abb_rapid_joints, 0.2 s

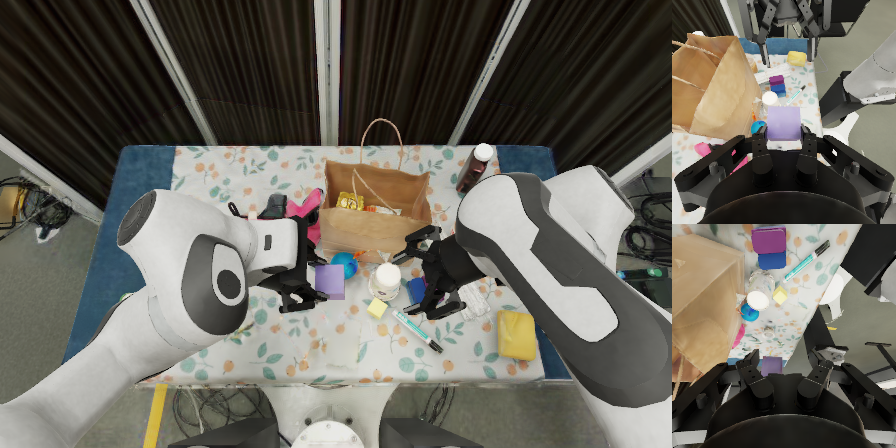R joints -2 -22 -1 -154 40 114 9, 339 -142 244, -14 61 -78, -98 -18 3, 78. L joints -14 -22 -10 -156 -55 136 60, 349 2 240, 0 -56 -83, -100 -1 1, 45. Camera 181 -35 883, 39 1 -92, 0 -100 -1
T_ROB_R: MoveAbsJ [-2.1,-22.0,-1.4,-154.3,40.1,113.9,9.1], vmax, fine, tool0;
T_ROB_R: g_MoveTo 77.9;
T_ROB_L: MoveAbsJ [-14.1,-21.8,-10.5,-156.1,-54.9,136.0,60.3], vmax, fine, tool0;
T_ROB_L: g_MoveTo 45.1;

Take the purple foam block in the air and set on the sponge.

T_ROB_R: MoveAbsJ [1.2,-27.5,0.2,-156.5,52.7,116.8,16.2], vmax, fine, tool0;
T_ROB_R: g_MoveTo 78.3;
T_ROB_L: g_MoveTo 25.6;
